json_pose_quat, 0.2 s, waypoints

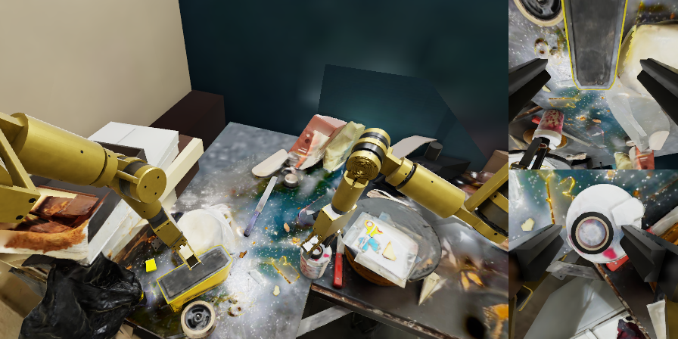R 472 -141 126, 13 10 -99, 57 -82 -1, 61. L 416 207 167, 16 -21 -97, 80 60 0, 89. Camera -28 28 879, 75 2 -66, 3 -100 0
{"right": {"position": [0.472, -0.141, 0.126], "rotation": [0.027, -0.952, -0.297, -0.077], "gripper": 0.061}, "left": {"position": [0.416, 0.207, 0.167], "rotation": [0.119, 0.441, 0.888, -0.057], "gripper": 0.089}}

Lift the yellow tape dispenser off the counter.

{"right": {"position": [0.472, -0.131, 0.146], "rotation": [0.028, -0.951, -0.298, -0.079], "gripper": 0.091}, "left": {"position": [0.416, 0.206, 0.168], "rotation": [0.122, 0.440, 0.887, -0.064], "gripper": 0.091}}
